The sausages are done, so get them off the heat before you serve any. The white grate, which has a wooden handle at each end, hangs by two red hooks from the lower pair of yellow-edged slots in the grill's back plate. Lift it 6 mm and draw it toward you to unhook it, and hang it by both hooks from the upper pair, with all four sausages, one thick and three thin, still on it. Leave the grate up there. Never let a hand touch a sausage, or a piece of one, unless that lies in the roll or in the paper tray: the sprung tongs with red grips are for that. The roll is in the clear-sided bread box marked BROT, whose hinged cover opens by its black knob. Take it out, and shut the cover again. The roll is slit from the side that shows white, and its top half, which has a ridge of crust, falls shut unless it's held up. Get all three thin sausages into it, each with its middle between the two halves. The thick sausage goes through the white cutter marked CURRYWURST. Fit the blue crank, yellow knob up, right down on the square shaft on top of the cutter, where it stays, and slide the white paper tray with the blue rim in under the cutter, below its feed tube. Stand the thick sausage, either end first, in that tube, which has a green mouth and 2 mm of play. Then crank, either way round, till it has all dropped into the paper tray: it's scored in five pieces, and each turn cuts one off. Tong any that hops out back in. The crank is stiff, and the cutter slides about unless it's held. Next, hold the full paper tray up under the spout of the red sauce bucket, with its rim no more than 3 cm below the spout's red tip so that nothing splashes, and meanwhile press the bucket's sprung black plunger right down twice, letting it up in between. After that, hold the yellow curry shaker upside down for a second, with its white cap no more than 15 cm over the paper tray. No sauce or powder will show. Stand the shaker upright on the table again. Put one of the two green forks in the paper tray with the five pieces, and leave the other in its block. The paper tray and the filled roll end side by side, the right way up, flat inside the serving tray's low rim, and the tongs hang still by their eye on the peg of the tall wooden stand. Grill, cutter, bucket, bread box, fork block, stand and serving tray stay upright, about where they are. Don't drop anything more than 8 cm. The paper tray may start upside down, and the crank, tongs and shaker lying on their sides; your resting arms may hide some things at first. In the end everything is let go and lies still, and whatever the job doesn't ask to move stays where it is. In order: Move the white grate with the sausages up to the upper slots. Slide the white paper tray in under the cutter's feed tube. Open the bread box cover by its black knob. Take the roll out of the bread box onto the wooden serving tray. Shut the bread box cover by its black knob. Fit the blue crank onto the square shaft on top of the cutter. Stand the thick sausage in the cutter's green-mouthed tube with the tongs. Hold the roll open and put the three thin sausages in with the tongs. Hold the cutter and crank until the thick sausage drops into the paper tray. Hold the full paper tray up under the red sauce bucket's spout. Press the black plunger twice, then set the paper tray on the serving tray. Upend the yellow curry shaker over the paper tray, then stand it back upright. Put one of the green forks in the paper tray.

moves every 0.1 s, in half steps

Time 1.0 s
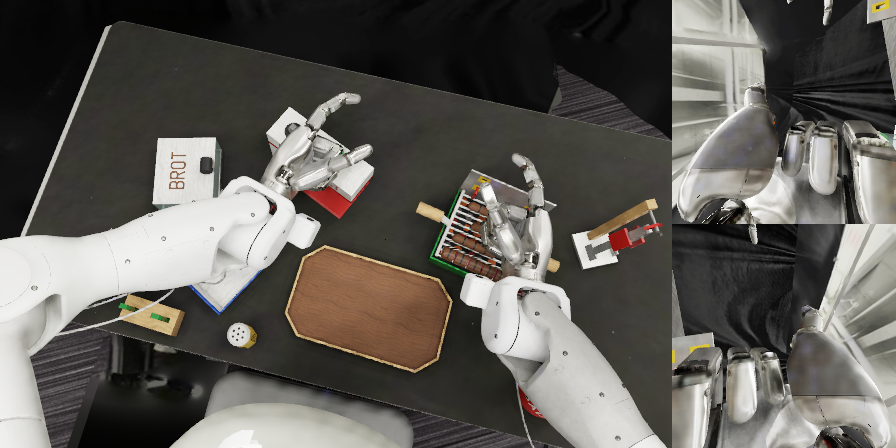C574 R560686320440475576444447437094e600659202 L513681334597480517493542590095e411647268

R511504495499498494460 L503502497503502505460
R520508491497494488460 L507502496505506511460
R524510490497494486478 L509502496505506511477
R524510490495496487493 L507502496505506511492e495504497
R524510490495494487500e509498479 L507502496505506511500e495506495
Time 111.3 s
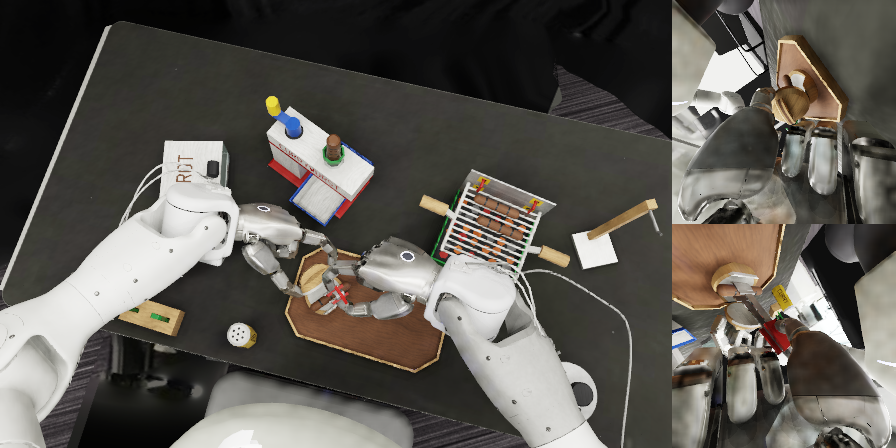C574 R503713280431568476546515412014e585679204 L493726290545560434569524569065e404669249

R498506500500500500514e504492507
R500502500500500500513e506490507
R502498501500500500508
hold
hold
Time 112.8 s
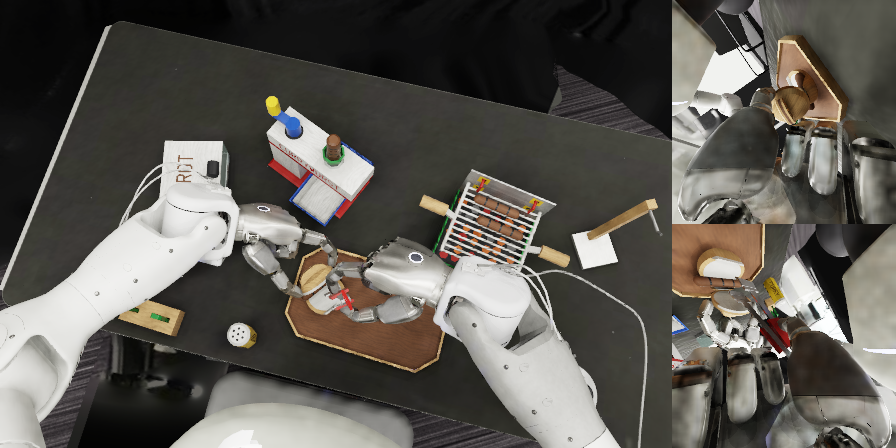C574 R505704278431568475546515412023e591675201 L493726290545560434569524569065e404669249

R522490513500510502500e507498488
R580466542501536506500e527496457
R649440565506562509500e545488421
R687426560508570506500e550476408
R676430538505562503500e542470418
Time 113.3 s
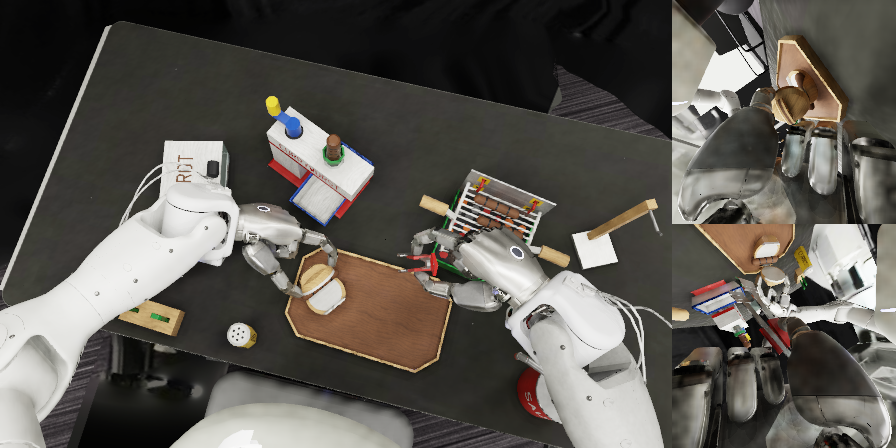C574 R533692289423564507507520402023e598672188 L493726290545560434569524569065e404669249

R617452517504540499500e526476446
R544482504502514500500e509490479
R506498501
hold
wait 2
R513502509500506498500e500500500
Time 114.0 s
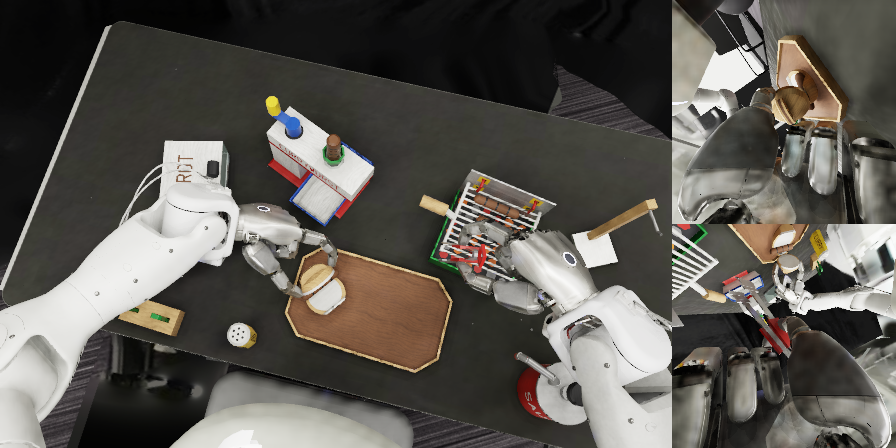C574 R548686292426564522490521403023e601669181 L493726290545560434569524569065e404669249

R543512533497524497500e500500502
R577522554497540495500e499500502
R592526556494546493500e499502502
R587522545494544493500e499502502
R560514527497530497500e500500500
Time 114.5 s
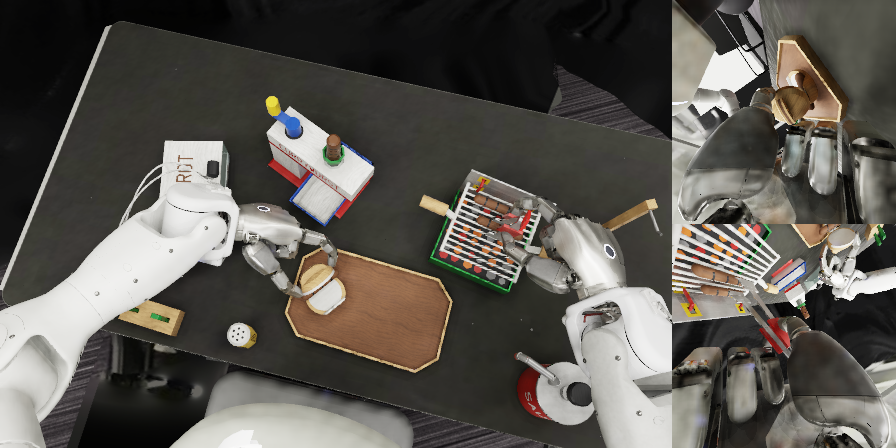C574 R568692304441569543457519412023e601670181 L493726290545560434569524569065e404669249

R523506509498510500500e500500500
hold
hold
hold
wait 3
R499504506500500500506
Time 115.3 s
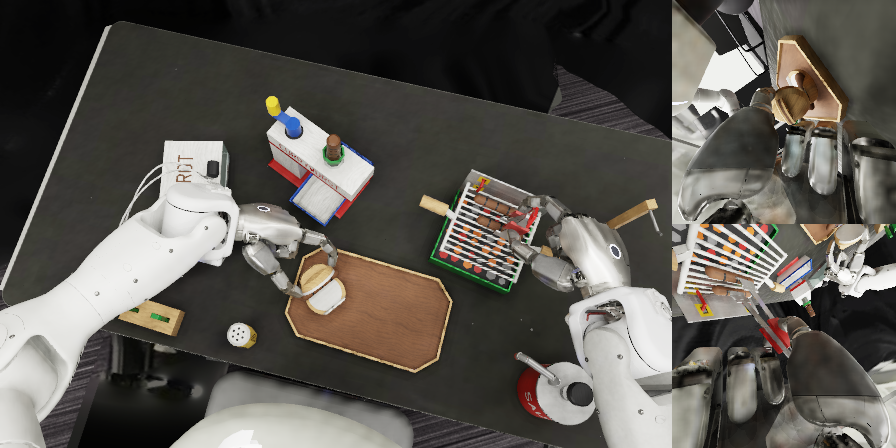C574 R570692305442569544455518413024e601670181 L493726290545560434569524569065e404669249

R496510511500500500506
R498516507
R501520504
R501520504
R500516502
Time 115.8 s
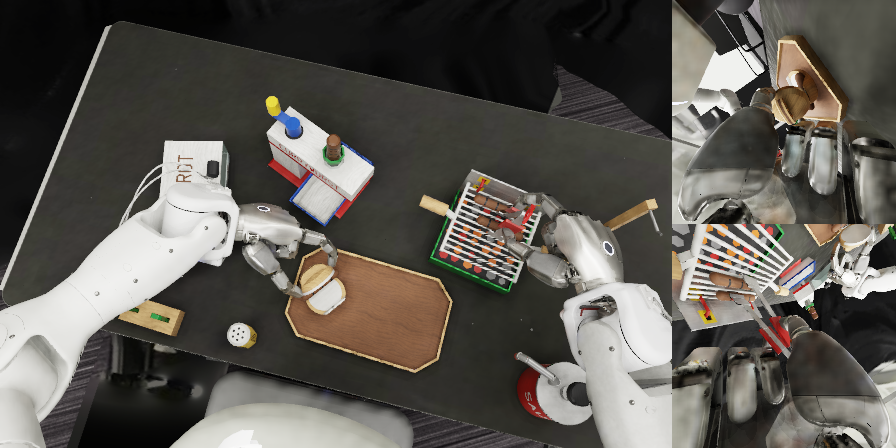C574 R570697306442569544455518413028e600671183 L493726290545560434569524569065e404669249

R500508502500500500471
R500504500500500500471
R500502500500500498489
R500500500500500498489
R500500500500500500489
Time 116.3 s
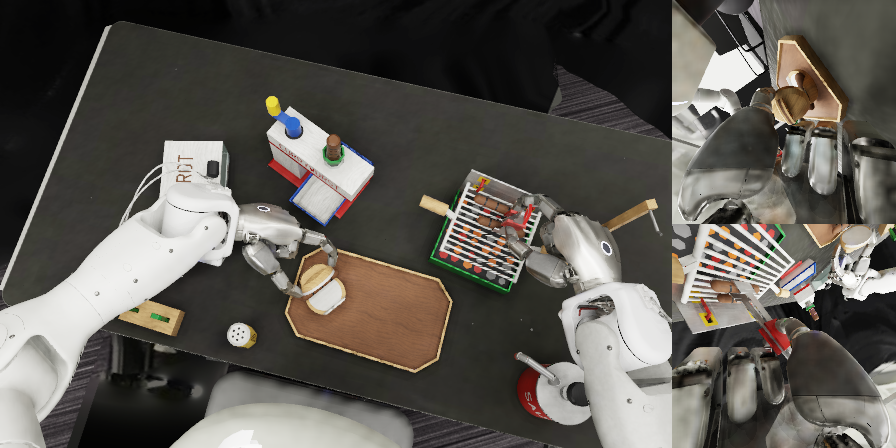C574 R569697306442569544455518412015e600671183 L493726290545560434569524569065e404669249

R499470494
R497438488500500500490
R485440487500486500490
R468454485500470500490
R480476493500480500490
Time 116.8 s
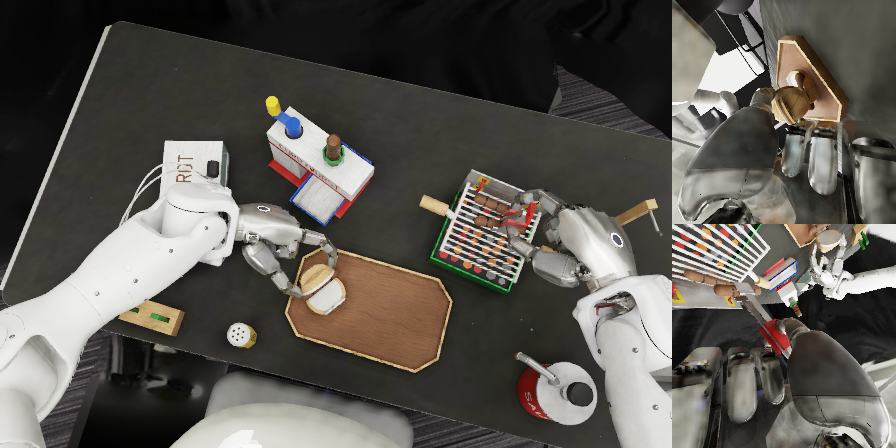C574 R565685303437569536466517408014e602668184 L493726290545560434569524569065e404669249

R498494499
hold
hold
hold
R468512497500490500490e496504509
R391542485498464500490e485514530
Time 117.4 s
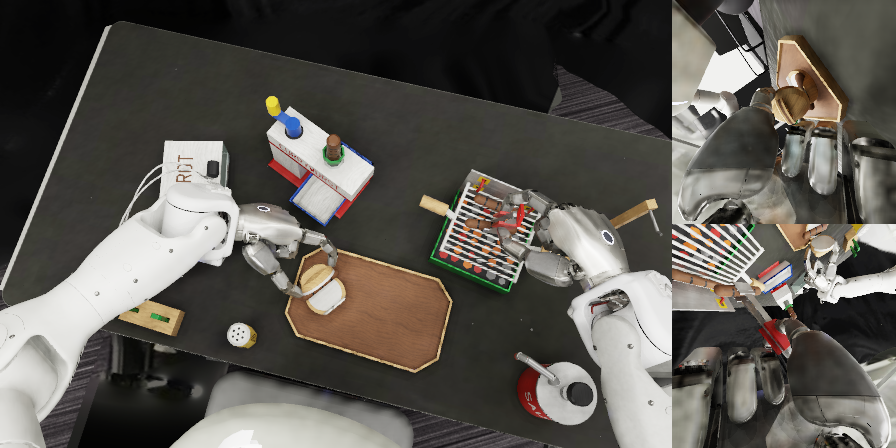C574 R558687302434569530475517405014e601668187 L493726290545560434569524569065e404669249

R312572461497436503490e470522556
R270582426497418503490e461524569
R278576397499414502490e457520570
R326560394498426500490e461514561
R400536425498452500490e474506537
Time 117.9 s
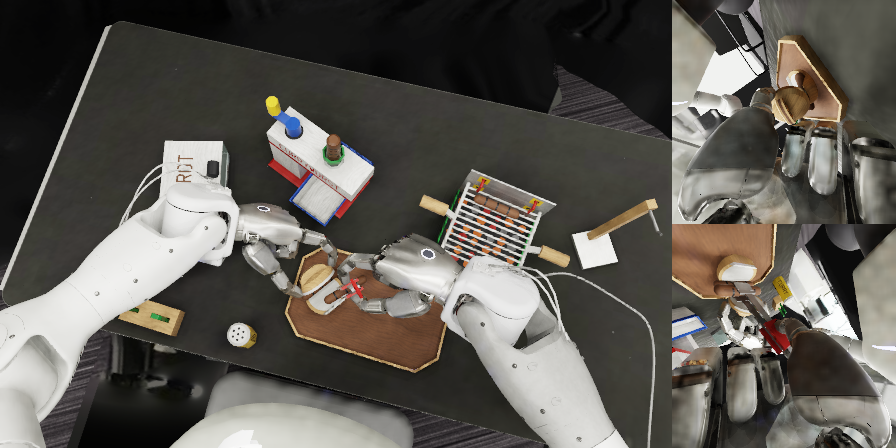C574 R507706280430568478542514410014e592673202 L493726290545560434569524569065e404669249

R466512471500482500490e489502515
R495502497
hold
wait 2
R499512504
R496524507
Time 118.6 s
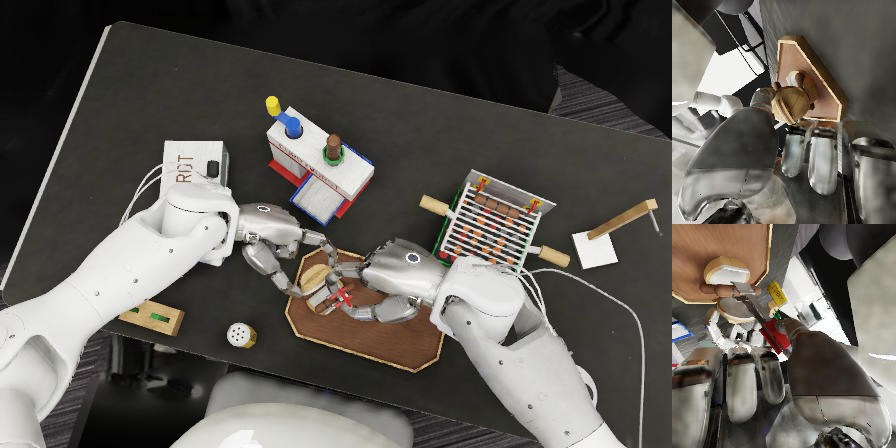C574 R504709279431568475546514412014e590674204 L493726290545560434569524569065e404669249

R493524504
R495520503
R495516503
R496508501500500500514
R500502500500500500514
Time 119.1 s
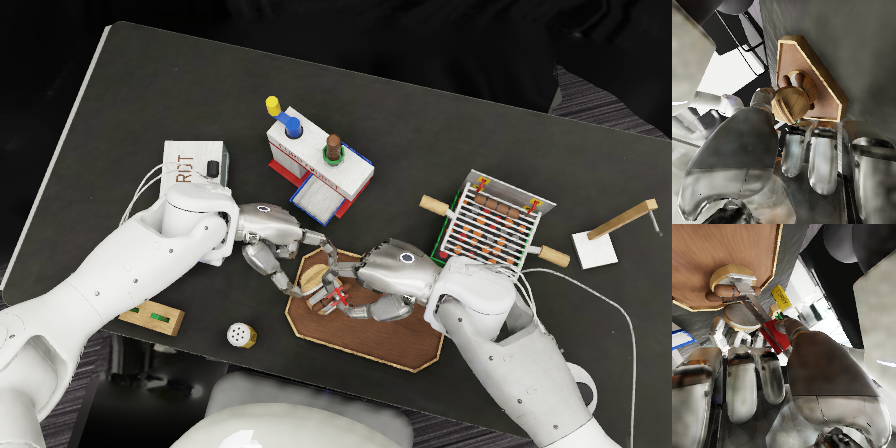C574 R503713279431568475546514412018e588675205 L493726290545560434569524569065e404669249

R500500500500500500508
hold
hold
hold
hold
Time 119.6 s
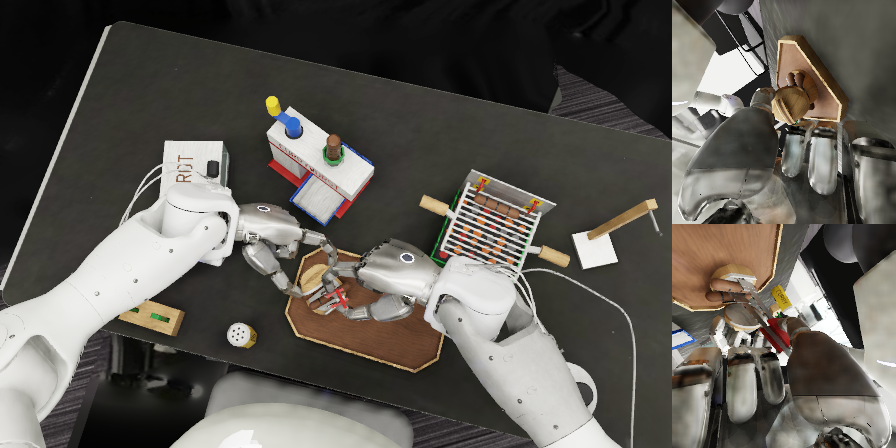C574 R503713279431568475546514412022e588675205 L493726290545560434569524569065e404669249

R508462490
R518424479
R514452490e525474492
R504492499e509488502
hold
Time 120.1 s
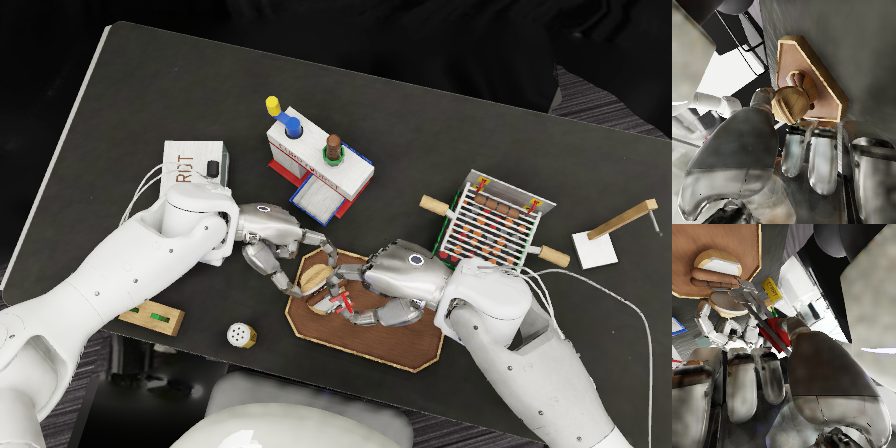C574 R505703277431568475546514412022e593671203 L493726290545560434569524569065e404669249

hold
hold
R524492523500510498500e503498497
R589470577497536497500e513492487
R660444620495560495500e523486476
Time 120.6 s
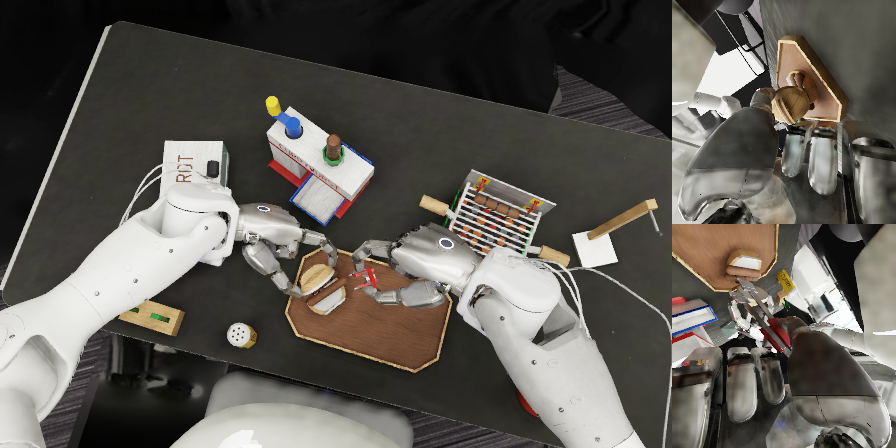C574 R514700285429569483534513407022e594670202 L493726290545560434569524569065e404669249

R701428618495568497500e526482473
R694428587496560499500e525482474
R631452547496538499500e515488484
R549482515498514500500e505496495
R504498501
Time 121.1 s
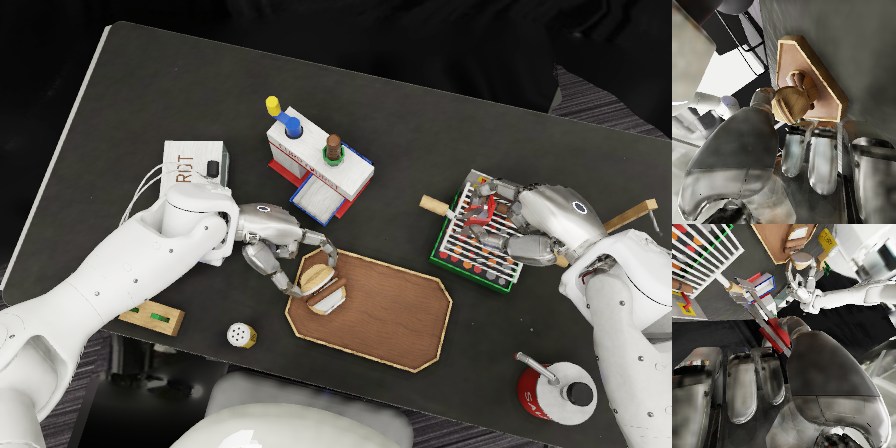C574 R553686305430570512492509401022e599666196 L493726290545560434569524569065e404669249

hold
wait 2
R509504510500506500500e500500500
R533510533496524501500e499496506
R559518556492540502500e500492510
R572522561490548502500e499490515
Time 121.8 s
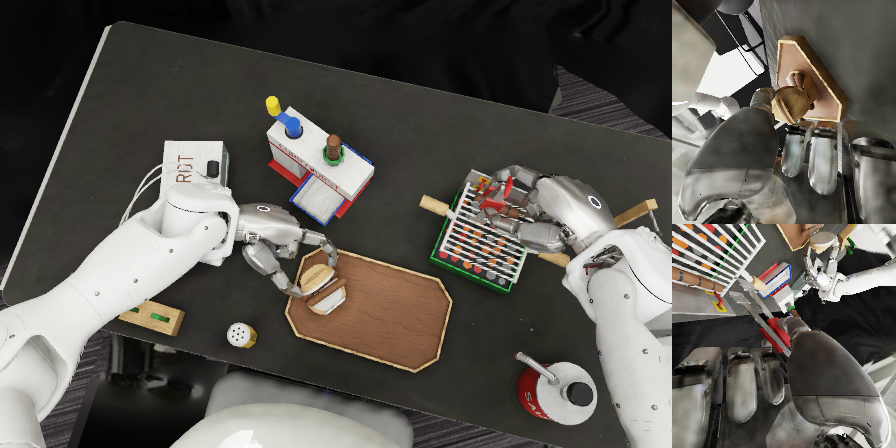C574 R562689313433570525470505405022e599666198 L493726290545560434569524569065e404669249

R570520551490544502500e499490513
R548514530492528502500e500492510
R517504510498510500500e501498504
hold
hold
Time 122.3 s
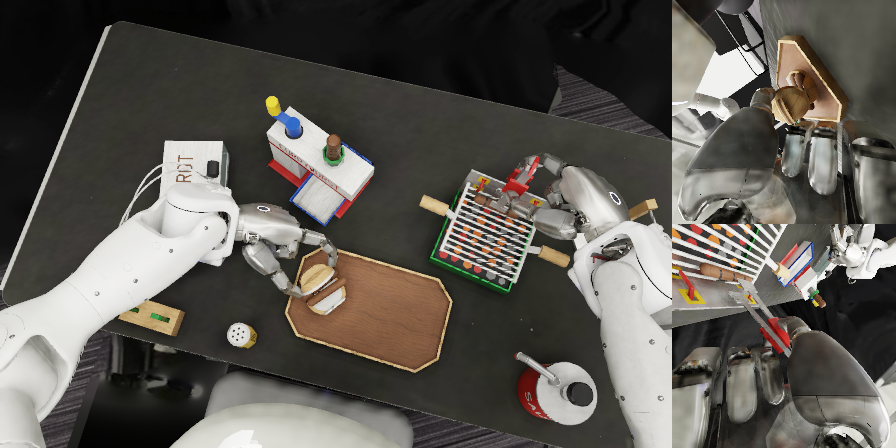C574 R570692319437570533454500411022e599664199 L493726290545560434569524569065e404669249

hold
hold
R504508501497498503507
R506518501495496505507
R502520500
R498520500
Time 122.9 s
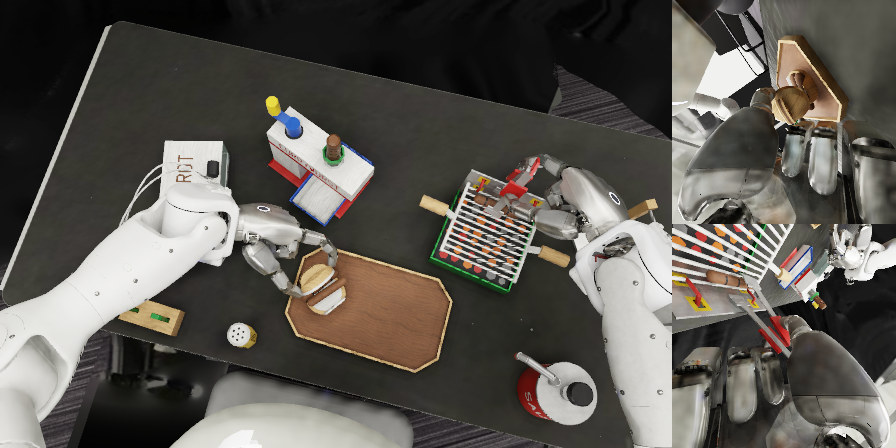C574 R571695319435570531455498411028e598665200 L493726290545560434569524569065e404669249

R498518500
R500516500
R500510500500500500471
R500502500500500500471
R500500500500500500490
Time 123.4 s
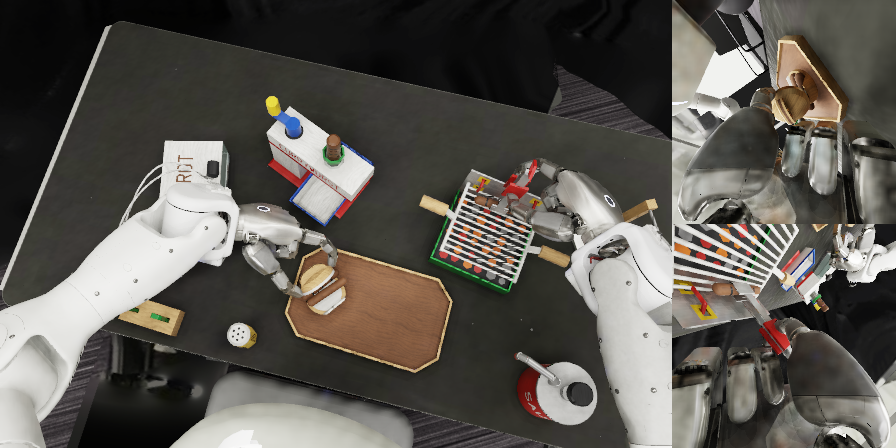C574 R571697319435569531455498411014e598665201 L493726290545560434569524569065e404669249

R500500498500500498490
R500500500500500498490
R502470500
R502438500
R487438491502486501490
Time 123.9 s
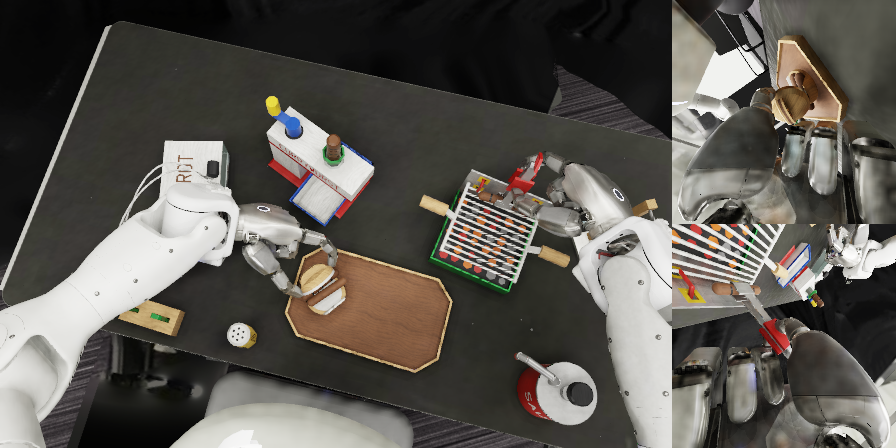C574 R570689319435570529458498409014e599663201 L493726290545560434569524569064e404669249

R471450480504468501490
R466454479504464501490
R466454479504466501490
R481476488502482501490
R498494499
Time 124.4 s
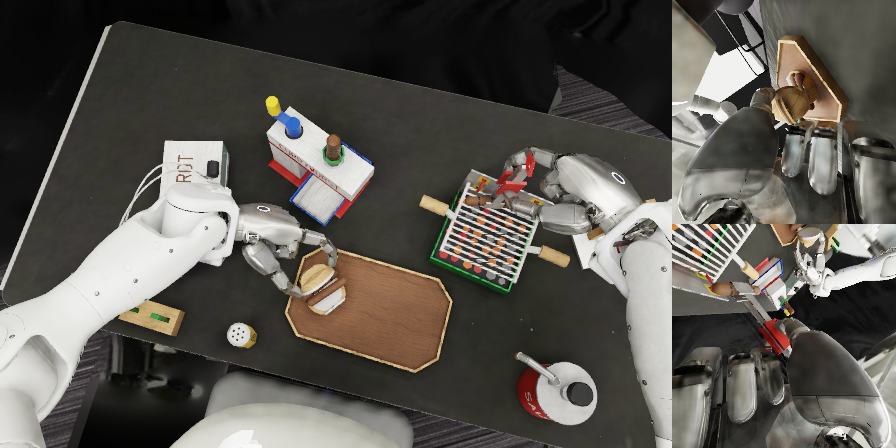C574 R563679314428568515481501402014e600659203 L493726290545560434569524569064e404669249

hold
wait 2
R464522488501488498490e496508501
R373572452505462495490e482528504
R283616400507434496490e470550505
R247622347509418502490e462560505
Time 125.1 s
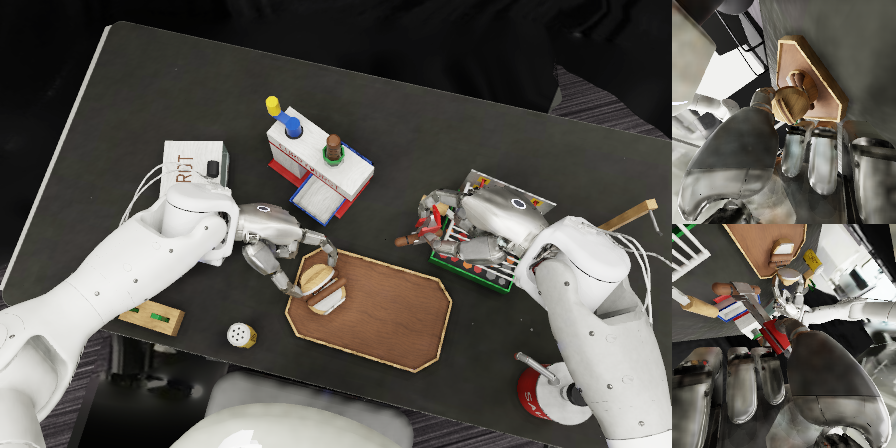C574 R529697298429570491518506402014e595666204 L493726290545560434569524569064e404669249

R280592329510422508490e463554501
R363550375506448509490e475536498
R451514452503480505490e490514500
R492502494
R500500502
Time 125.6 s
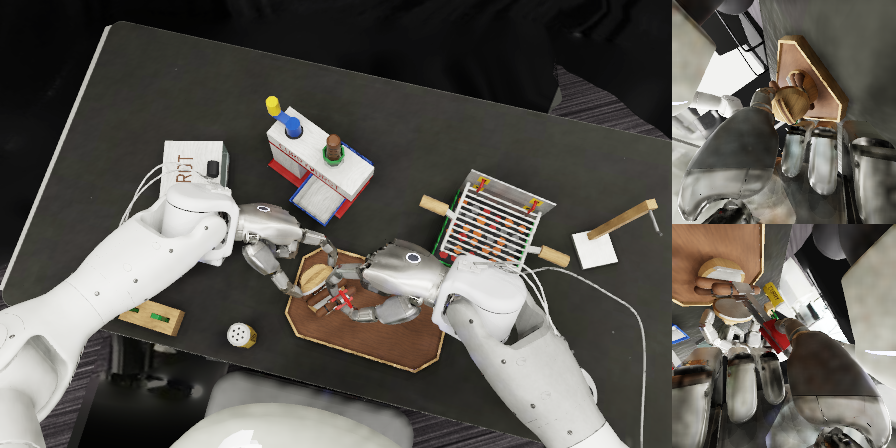C574 R505707277432567472547511413014e590673204 L493726290545560434569524569064e404669249

hold
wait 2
R499512502
R495522505
R493524506
R495522505
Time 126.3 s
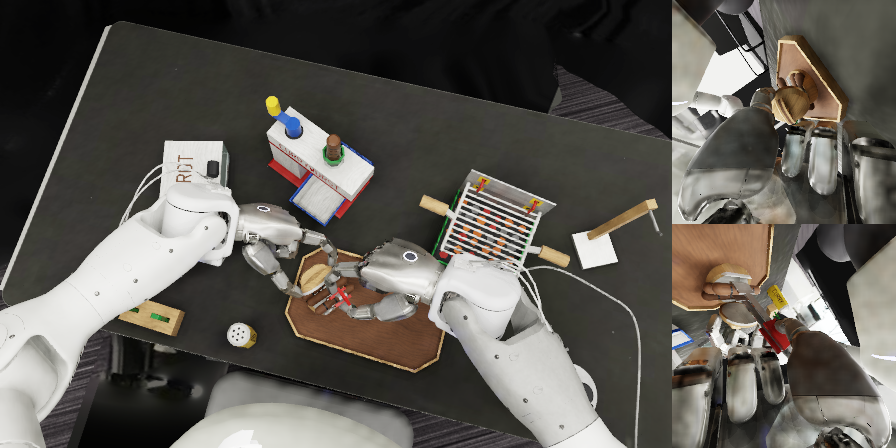C574 R504711279432568472547512413014e589674205 L493726290545560434569524569064e404669249

R497516503
R498506500500500500514
R498500500500500500514
R500500500500500500508
hold
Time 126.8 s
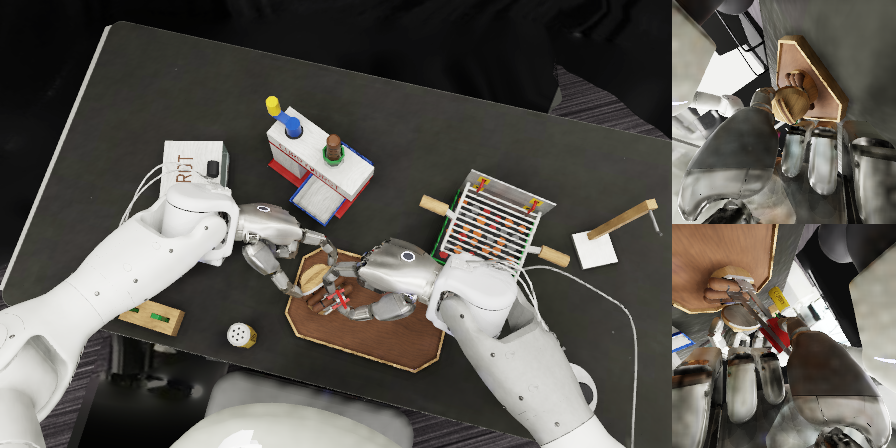C574 R504712279432567472547512413022e588674205 L493726290545560434569524569064e404669249

hold
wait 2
R508464490
R516426480
R512452489e526476490
R504492499e510488500
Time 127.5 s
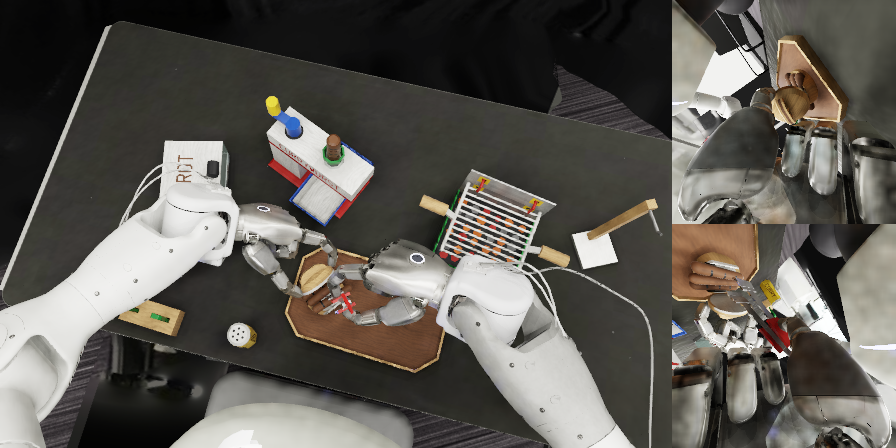C574 R506703276432568472547512413022e592671203 L493726290545560434569524569064e404669249

hold
hold
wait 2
R509498502500504500500e507496494
R531500509501512498500e519484485
R561502516504522493500e535470473
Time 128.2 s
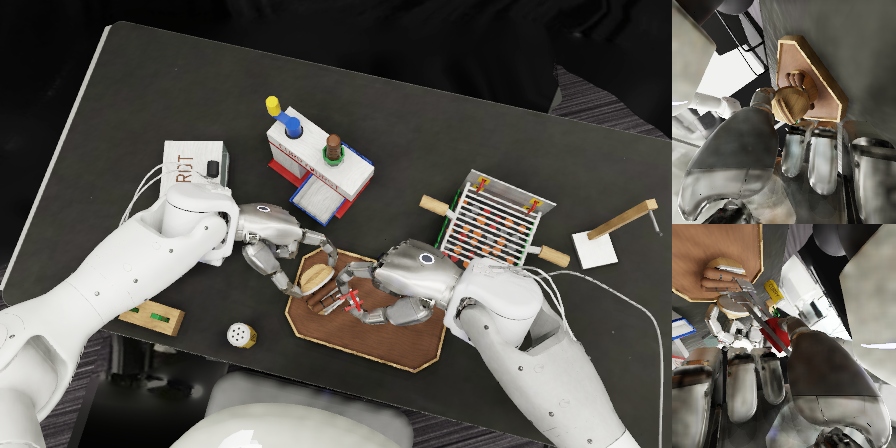C574 R510703278431569477541512410022e596668200 L493726290545560434569524569064e404669249

R591498521506530490500e547456458
R617492525506540492500e552446444
R637486523506550492500e553438428
R654480517505556495500e547434415
R664472508505560497500e537436407
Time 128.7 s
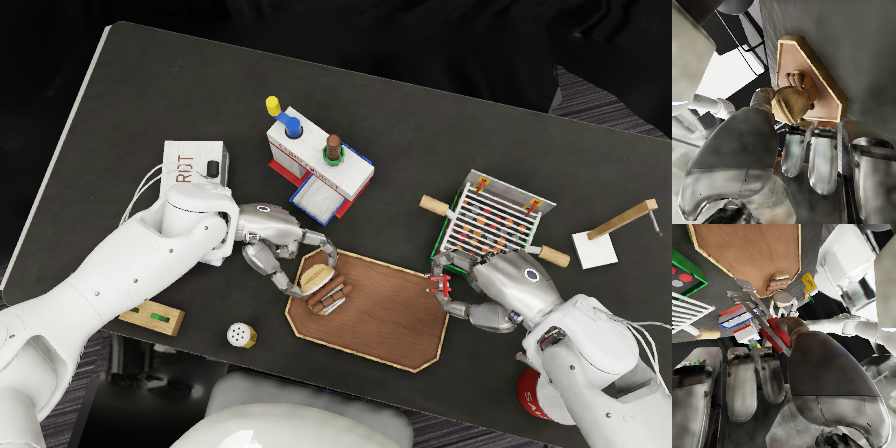C574 R546699283433573512499516401022e608653182 L493726290545560434569524569064e404669249

R670466496506566499500e525440399
R669464484507568502500e512446396
R660464472506564507500e501454401
R640468464506558509500e493464411
R614474462506550507500e488474425
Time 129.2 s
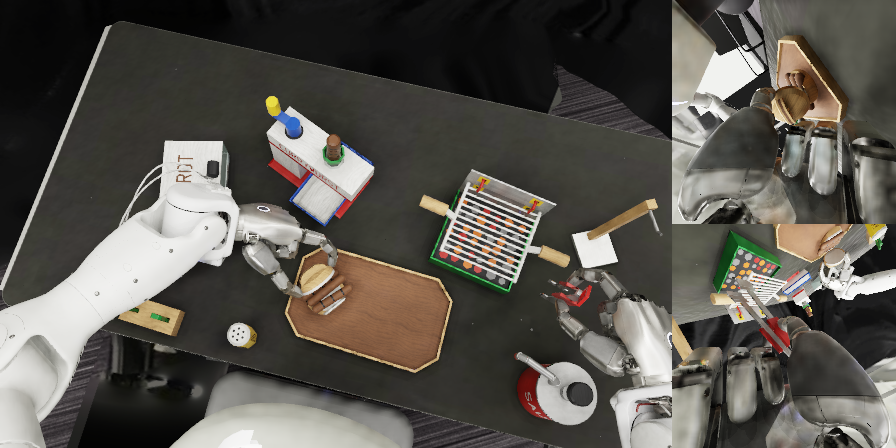C574 R584691278447569550447519417022e611640158 L493726290545560434569524569064e404669249

R582482466503538505500e488482443
R548490478501522504500e492490467
R517496492500508502500e497498488
hold
hold
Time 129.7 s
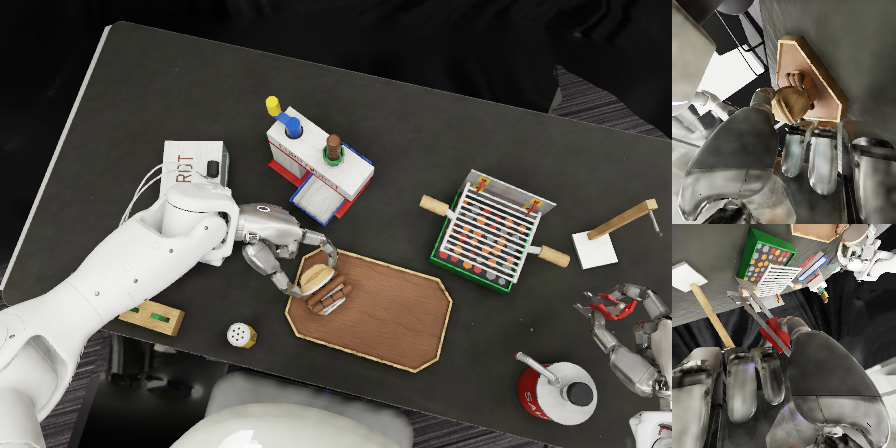C574 R596688274456567560432519429022e609638151 L493726290545560434569524569064e404669249

hold
hold
R513510513499508504500e503504514
R544540545495528514500e512516551
R574574575491548521500e518524590
R588594586487562522500e514522618
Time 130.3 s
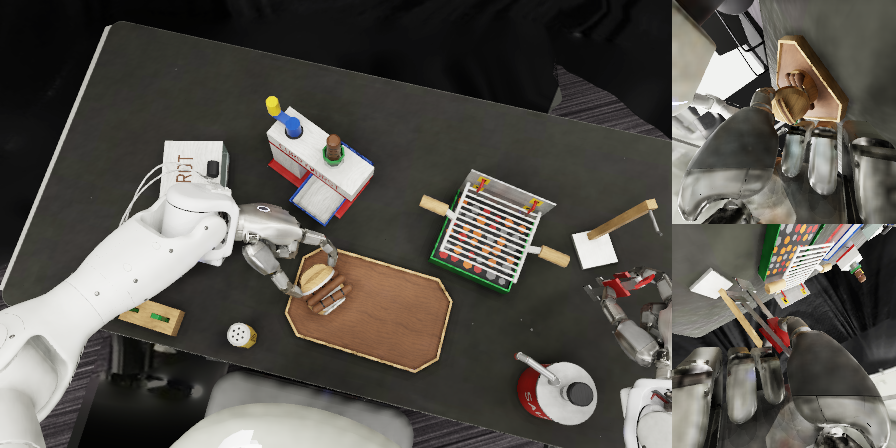C574 R606697283463565566417508445022e611641161 L493726290545560434569524569064e404669249

R588590576483564516500e503516625
R573570555486552510500e495508606
R542538531492532502500e494502567
R513512511498512500500e496500526
hold
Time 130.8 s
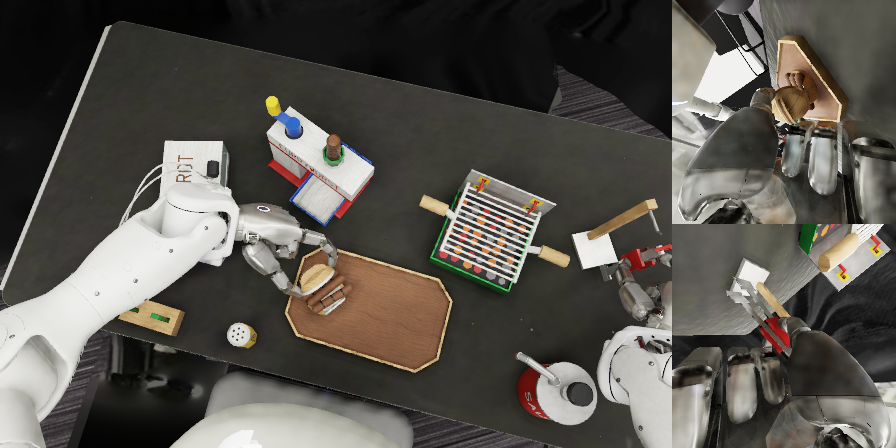C574 R622713295486570570402497483022e611643183 L493726290545560434569524569064e403668249

hold
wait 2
L503500497511500510490
L504500493524500521490
L504502493528498524490
L505502495528498522490
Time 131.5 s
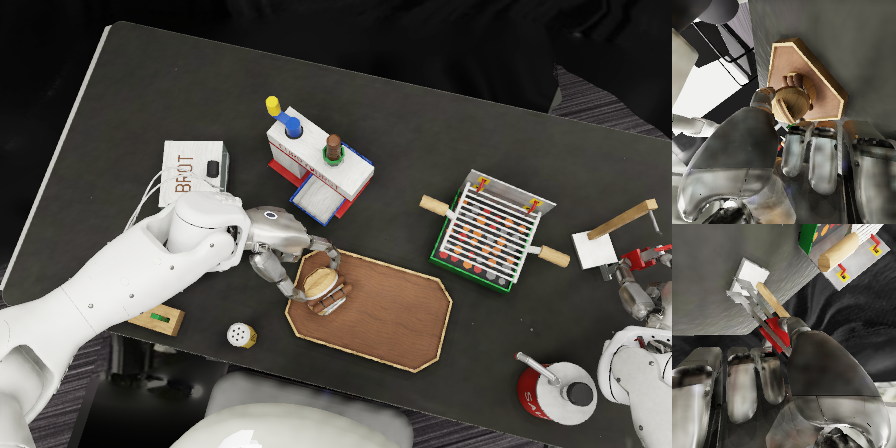C574 R622713295486570570402497483022e611643183 L494726289536576446565521573064e400667248

L504502493528500522490
L504504493528500524490
L504504493528500524490
L504504493528500522490
L504506493528500522490
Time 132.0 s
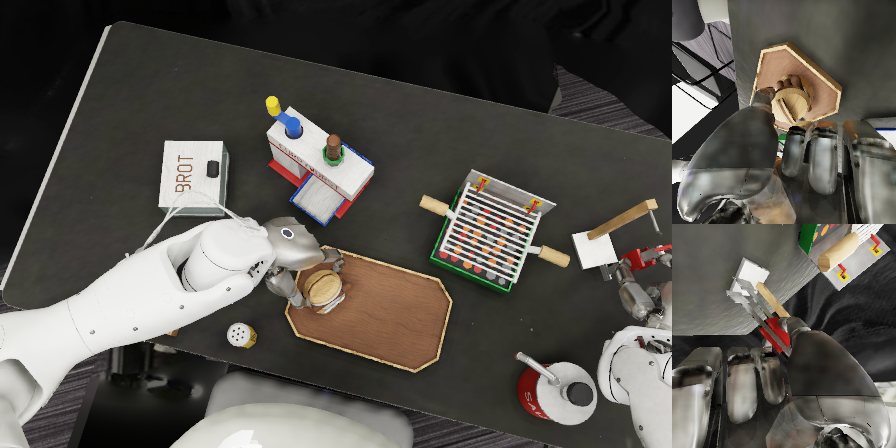C574 R622713295486570570402497483022e611643183 L496727287516594470561514578064e399666248

L504508493528500524490
L506508492528500524490
L506508492528500522490
L503504495515500511522
L500502498502500501522
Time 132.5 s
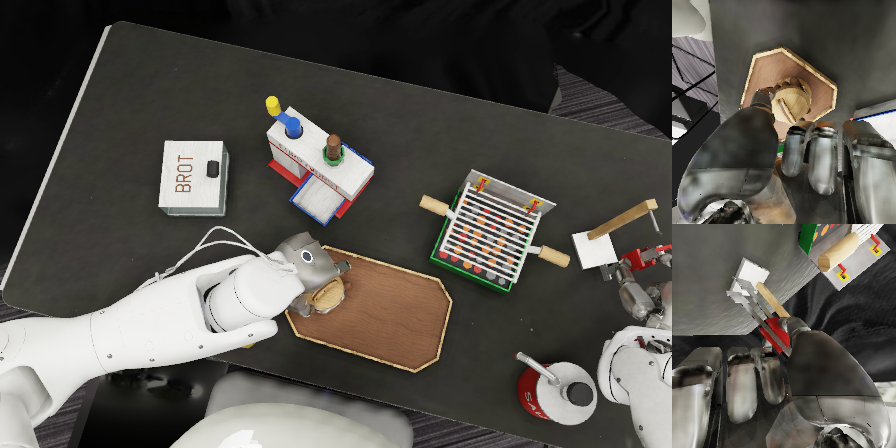C574 R622713295486570570402497483022e611643183 L497729285500599490559508580071e402668248

L500502500500500500518
hold
hold
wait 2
L500458502
L500416502
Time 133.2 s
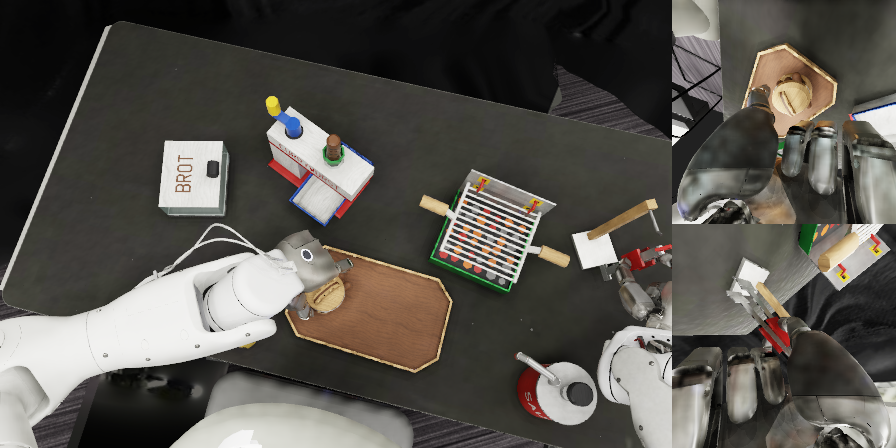C574 R622713295486570570402497483022e611643183 L497723285500599490559508580079e401668248

L499448504
L499490502
hold
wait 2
R498500509
R498500517504500501500
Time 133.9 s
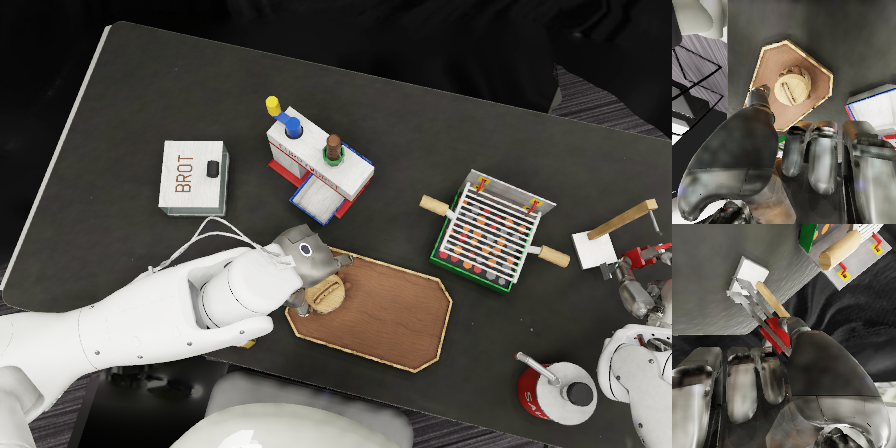C574 R622712296486569571402497483022e611643184 L497719286500599490559508580079e401666249

R498500517
R498502511502500500500
R496502511
R496504511
R496504511
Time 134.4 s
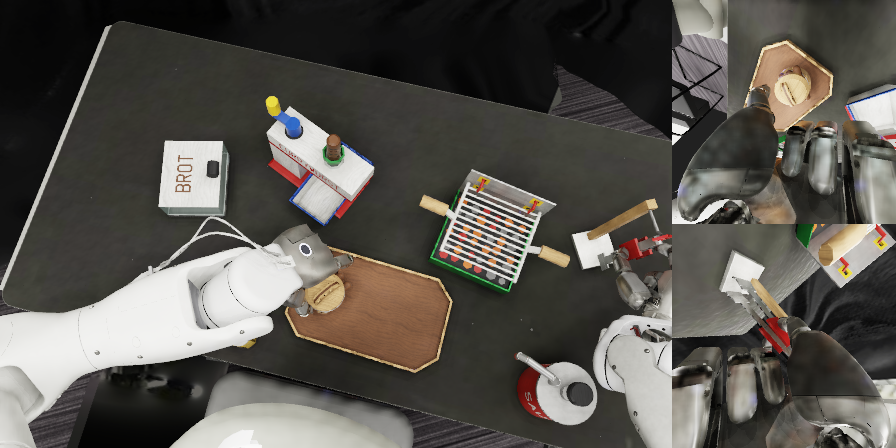C574 R622713299486568572402498483022e610644187 L497719286500599490559508580079e401666249

R496504509
R498502507
R499502504
R498504507
R498506509e497492515
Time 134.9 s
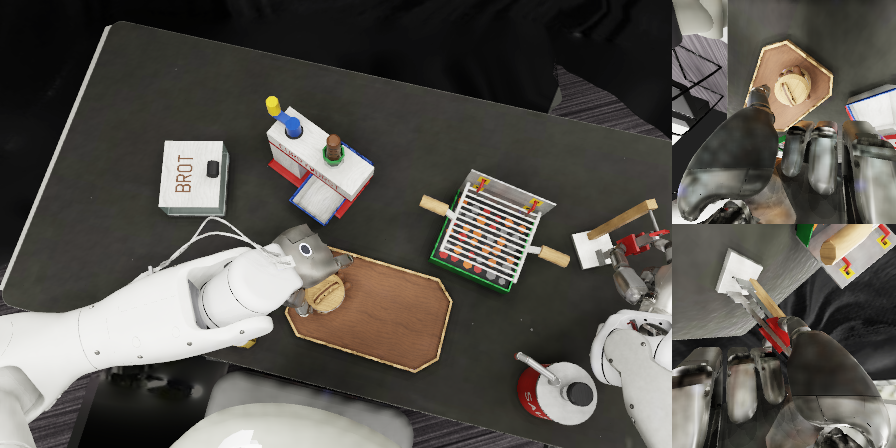C574 R622713301486568572401498483022e609645189 L497719286500599490559508580079e401666249

R498506507e497492515
R498500507
R498502507
R498502509
R496502509
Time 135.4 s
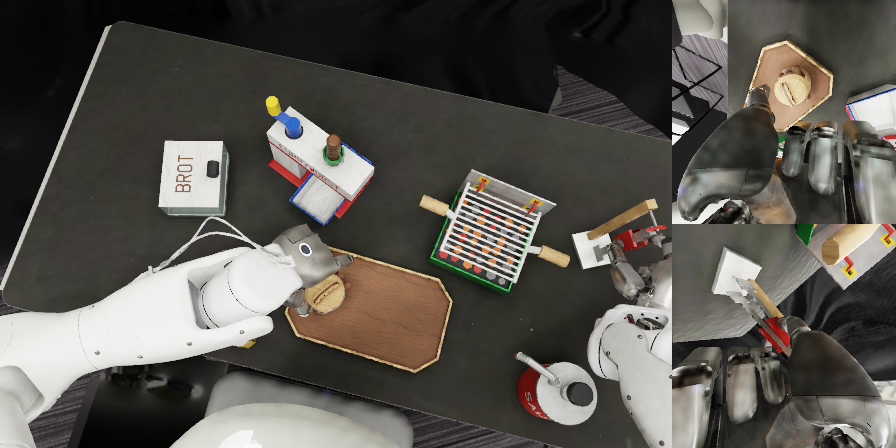C574 R621714303486568572401498483022e608644192 L497719286500599490559508580079e401666249

R496502509
R498504507
R499506504
R498504500
hold
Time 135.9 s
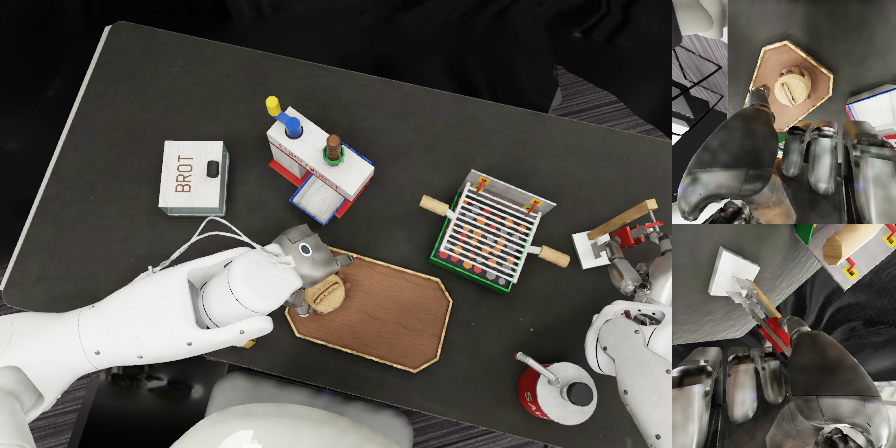C574 R621715305486568572402498483022e608645194 L497719286500599490559508580079e401666249

hold
hold
hold
R500500500500500500525
R500500500500500500525
R500500500500500500511
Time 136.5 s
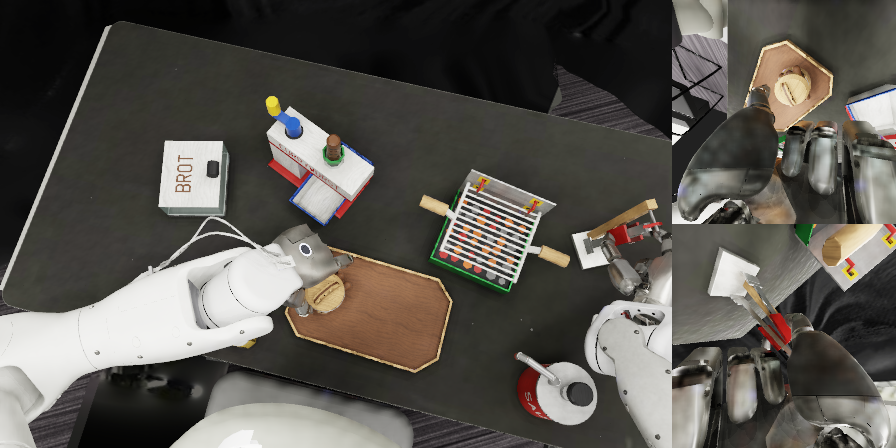C574 R621715305486568572402498483045e608645193 L497719286500599490559508580079e401666249

hold
hold
hold
R504474474
R511446450
